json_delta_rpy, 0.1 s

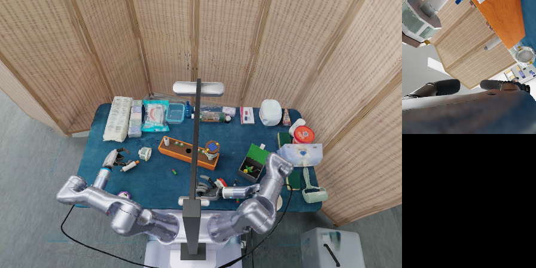R 270 -21 140, 85 50 17, -21 62 -76, 28, tips -11 100 117, -23 130 134, -28 82 85, -45 82 78, -63 85 73. L 387 367 116, 33 -85 -41, 93 36 2, 40, tips -4 89 125, 14 128 148, 16 84 79, 34 89 74, 51 88 66. Camera -188 -7 1331, 52 -1 -85, 2 -100 3

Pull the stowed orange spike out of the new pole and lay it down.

{"right": {"position": {"x": -0.5, "y": -1.3, "z": -2.8}, "rotation": {"roll": 0.6, "pitch": 2.3, "yaw": -1.3}, "grip": 0.30}, "left": {"position": {"x": -5.1, "y": 8.5, "z": -8.1}, "rotation": {"roll": 1.7, "pitch": 1.1, "yaw": 1.2}, "grip": 0.45}}
